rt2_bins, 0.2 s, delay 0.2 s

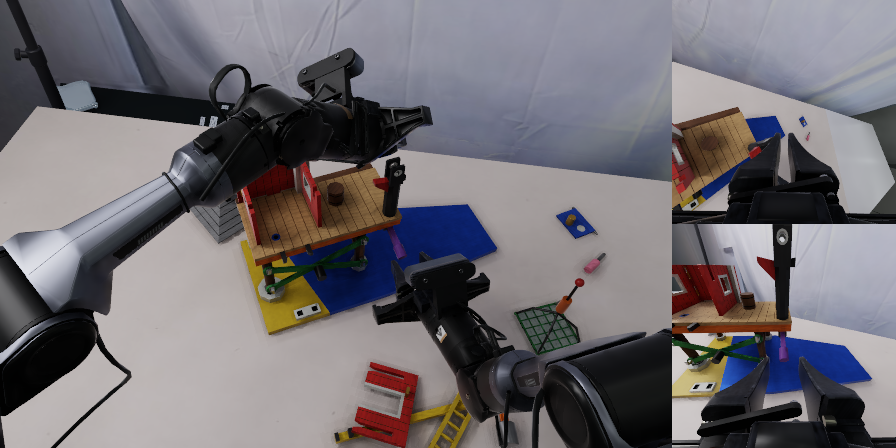R 406 -96 103, 85 44 -29, 46 -89 1, 37. L 476 -47 281, 64 -47 -60, -8 -82 56, 9. Camera -16 -55 734, 60 10 -79, 16 -99 0

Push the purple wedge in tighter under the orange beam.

0 128 128 128 128 128 128 159 129 128 120 128 128 128 233
